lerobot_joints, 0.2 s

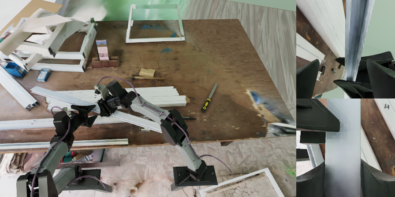R joints 49 129 114 -26 -29 3, 317 186 148, 7 82 -57, 88 -32 -36, 43. L joints 6 61 22 14 26 -82, 320 239 152, 86 -35 -37, 36 -9 93, 75. Camera -120 -45 978, 53 -2 -85, -3 -100 1
{"right_j1.pos": 49.2, "right_j2.pos": 128.6, "right_j3.pos": 114.1, "right_j4.pos": -26.0, "right_j5.pos": -28.7, "right_j6.pos": 3.2, "right_grip.pos": 49, "left_j1.pos": 6.2, "left_j2.pos": 60.7, "left_j3.pos": 22.3, "left_j4.pos": 14.1, "left_j5.pos": 26.2, "left_j6.pos": -81.9, "left_grip.pos": 86}

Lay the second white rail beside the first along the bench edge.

{"right_j1.pos": 49.2, "right_j2.pos": 128.2, "right_j3.pos": 113.6, "right_j4.pos": -25.7, "right_j5.pos": -28.8, "right_j6.pos": 3.2, "right_grip.pos": 0, "left_j1.pos": 6.2, "left_j2.pos": 60.8, "left_j3.pos": 23.6, "left_j4.pos": 13.9, "left_j5.pos": 25.3, "left_j6.pos": -81.9, "left_grip.pos": 85}
